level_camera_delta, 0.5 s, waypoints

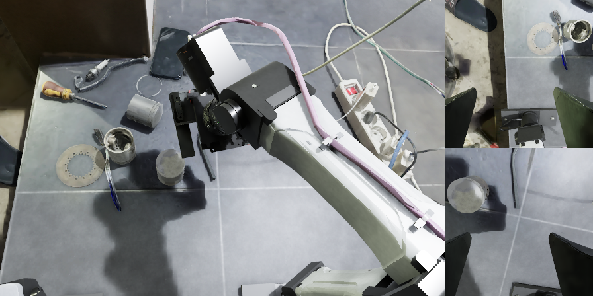R 52 550 273, -11 90 41, 96 -1 26, 87. L -294 409 258, -1 89 45, 100 -1 6, 87. Camera 711, 11 90 43, 99 -12 0

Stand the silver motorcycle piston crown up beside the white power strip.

R429566495499496499500
